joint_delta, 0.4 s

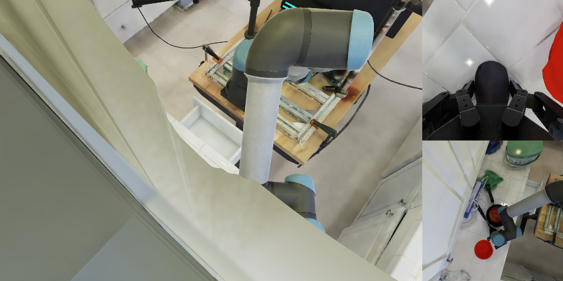R joints -143 -58 107 -140 -96 260, 407 443 17, 9 -7 -99, 68 73 1, 61. Camera 603 352 1027, -32 -28 -91, -66 75 0

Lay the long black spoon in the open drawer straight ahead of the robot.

R527470475566529502489
